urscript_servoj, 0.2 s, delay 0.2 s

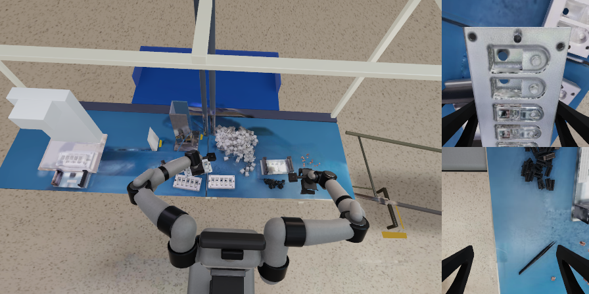R joints -54 76 -72 -89 3 -2 -54, 380 -385 111, 0 14 -99, 100 3 1, 89. L joints -56 43 -70 -97 15 55 -42, 448 176 99, 7 -6 -100, -94 -33 -4, 76. Camera -99 39 1352, 48 1 -88, 6 -100 2
servoj([-0.9453, 1.3218, -1.2603, -1.5512, 0.0438, -0.0431, -0.9469]) # right
rq_move(3) # right
servoj([-0.9717, 0.7536, -1.2201, -1.7009, 0.2580, 0.9646, -0.7373]) # left
rq_move(40) # left

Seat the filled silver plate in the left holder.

rq_move(0) # right
servoj([-0.9774, 0.8288, -1.1827, -1.6154, 0.2333, 0.8644, -0.7806]) # left
rq_move(79) # left
